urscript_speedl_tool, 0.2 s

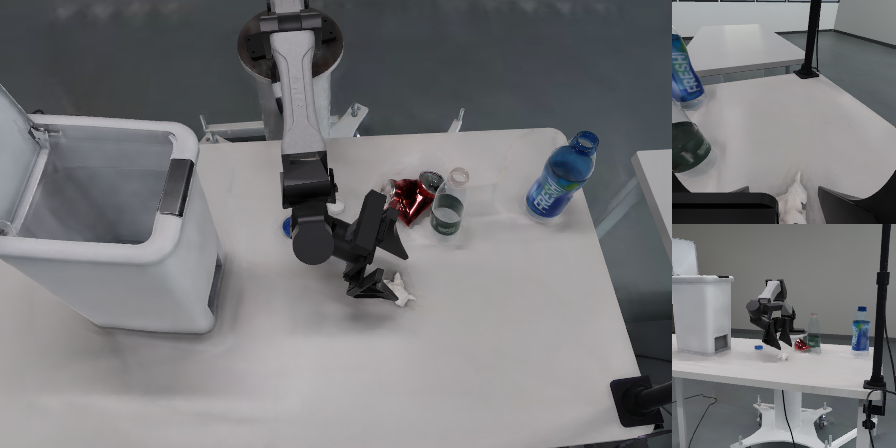R 107 818 335, 90 34 -26, -27 -1 -96, 74. Camera 870, 1 88 47, 100 -1 0

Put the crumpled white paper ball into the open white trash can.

speedl(in_tool([-0.027, -0.002, 0.012, 0.02, -0.01, -0.03]), a=5)
rq_move(0)
